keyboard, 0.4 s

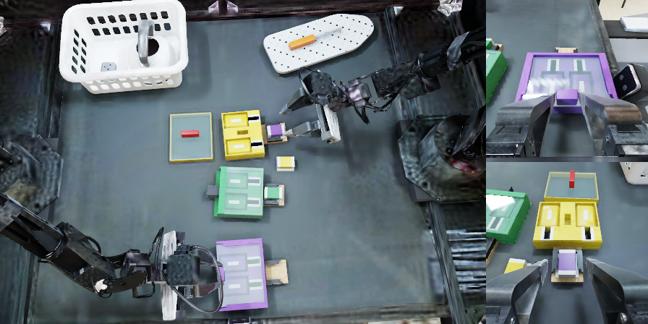R 95 771 376, -82 57 -9, -11 0 99, 42. L -48 782 57, 82 57 3, 6 -2 -100, 25. Camera 831, 0 94 34, 100 0 0

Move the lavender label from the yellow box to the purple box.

R> x1 L> x25
